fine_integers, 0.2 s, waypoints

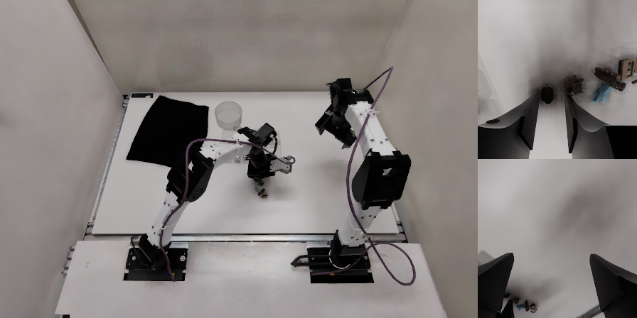R 388 -316 166, 29 -29 -91, -70 -71 1, 86. L 317 -52 17, -7 -37 -92, -99 17 1, 30. Camera -183 23 954, 52 1 -85, 0 -100 -1
38773,-31603,16569,27040,-11009,5761,8594,31688,-5214,1657,18161,-21551,3534,3047

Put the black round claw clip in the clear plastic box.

38755,-31591,16592,27044,-11001,5767,8570,31689,-5138,462,18124,-21663,3418,2408
